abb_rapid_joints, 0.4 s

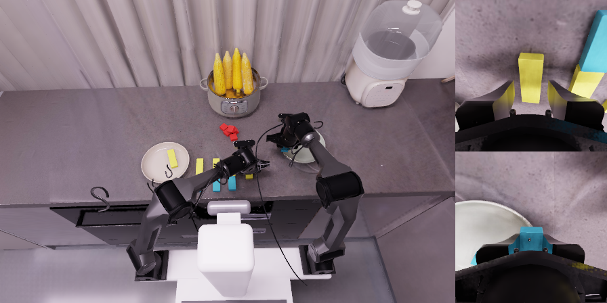R joints 12 102 -85 -2 63 20, 394 -224 72, 25 -1 -97, 13 99 2, 28. L joints -55 121 -102 15 60 -62, 320 -74 35, 36 -10 -93, 1 99 -10, 42. Camera -180 -1 913, 56 1 -83, -3 -100 -3
T_ROB_R: MoveAbsJ [12.4,102.5,-84.7,-2.4,63.1,20.4], vmax, fine, tool0;
T_ROB_R: g_MoveTo 28.1;
T_ROB_L: MoveAbsJ [-55.1,121.2,-102.1,15.2,59.8,-62.0], vmax, fine, tool0;
T_ROB_L: g_MoveTo 41.7;

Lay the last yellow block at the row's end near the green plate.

T_ROB_R: MoveAbsJ [17.2,100.1,-82.0,-4.0,63.4,25.5], vmax, fine, tool0;
T_ROB_R: g_MoveTo 0.0;
T_ROB_L: MoveAbsJ [-44.0,108.5,-91.4,20.7,56.7,-59.6], vmax, fine, tool0;
T_ROB_L: g_MoveTo 49.9;
